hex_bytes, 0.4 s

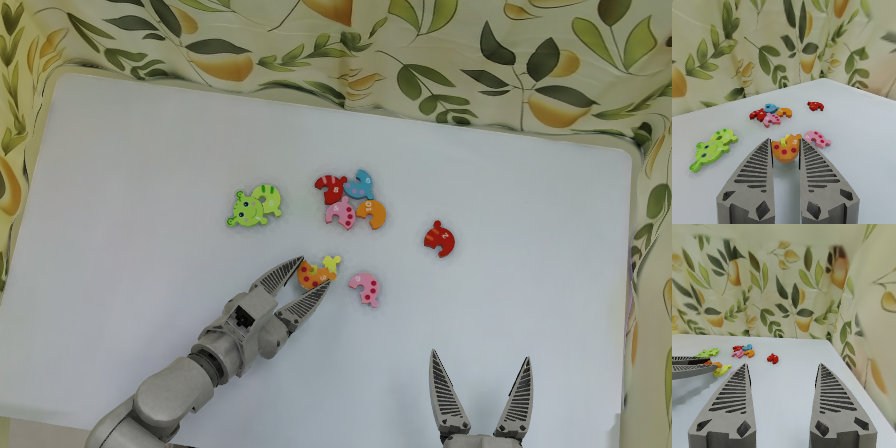R 200 1082 104, 8 38 92, 100 -1 -8, 119. L -43 1189 249, 56 53 63, 75 0 -66, 49. Camera 1247, 0 96 27, 100 0 0

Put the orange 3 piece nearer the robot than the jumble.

80080080080080080002565A8867DF7F67FF807C29
